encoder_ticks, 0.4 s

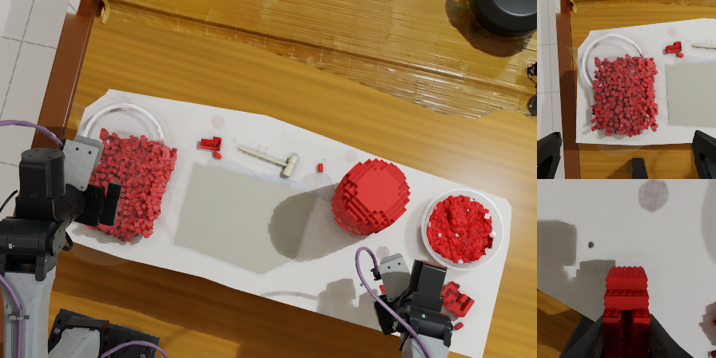R joints 2 79 43 -45 -5 -33, 238 -250 78, 15 10 -98, 58 -82 0, 24. L joints 12 74 91 -78 5 11, 275 321 322, 49 1 -87, 1 -100 -1, 90. Camera 178 -11 1479, 16 4 -99, 28 -96 0
2075,2942,2537,1531,1986,1675,24,2188,2889,3082,1155,2106,2167,90

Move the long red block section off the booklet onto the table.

1962,2956,2484,1581,1951,1533,9,2188,2889,3082,1155,2106,2167,90
